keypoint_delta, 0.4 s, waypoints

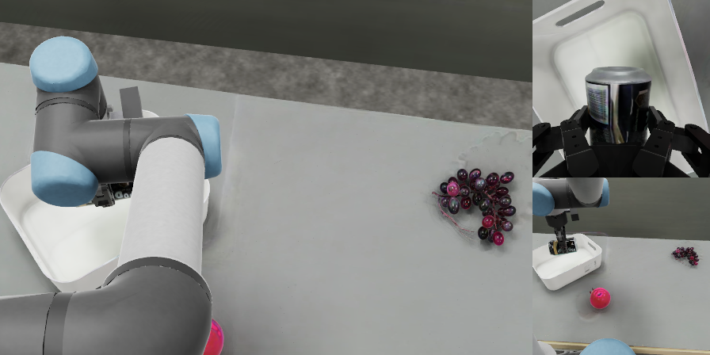R -241 1101 607, 1 100 1, 20 1 -98, 61. Camera 1230, 0 87 48, 100 0 0

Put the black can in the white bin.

R500539500507500460492499537
